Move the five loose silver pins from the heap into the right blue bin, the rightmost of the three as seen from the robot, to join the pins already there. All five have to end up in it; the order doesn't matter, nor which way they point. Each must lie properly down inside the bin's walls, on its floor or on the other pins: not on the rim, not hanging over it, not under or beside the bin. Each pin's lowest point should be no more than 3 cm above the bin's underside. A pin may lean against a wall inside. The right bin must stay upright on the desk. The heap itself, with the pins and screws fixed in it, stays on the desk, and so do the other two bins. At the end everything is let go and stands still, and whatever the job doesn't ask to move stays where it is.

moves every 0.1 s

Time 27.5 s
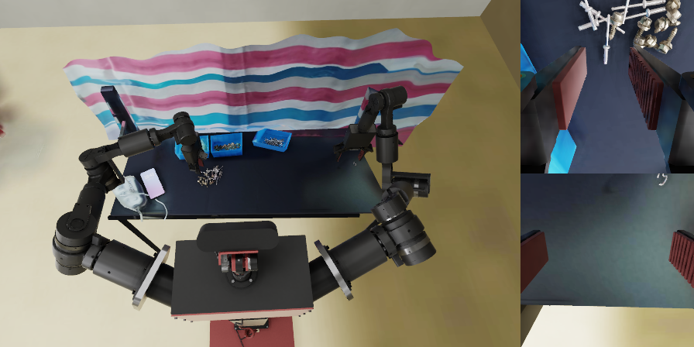C562 R590790417501600499600500505087e618757374 L432814420501600500475501403033e361730382

L498512499
L500506500
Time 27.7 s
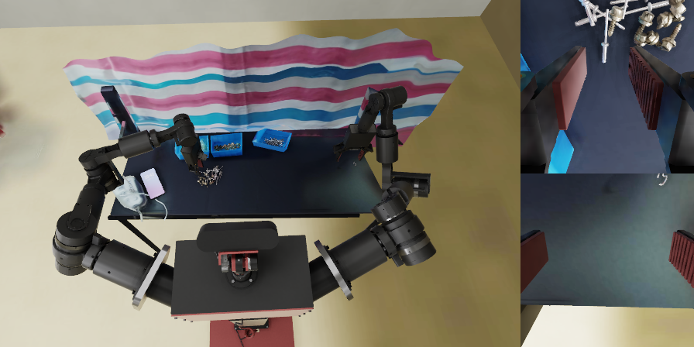C562 R590790417501600499600500505087e618757374 L431817420500600500475501403033e361731382

L499502500
hold
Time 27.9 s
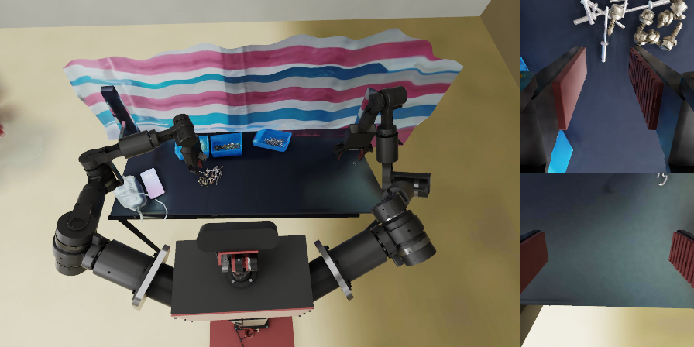C562 R590790417501600499600500505087e618757374 L431817420500600500475500403033e361731381

hold
hold
L500502501500501500477
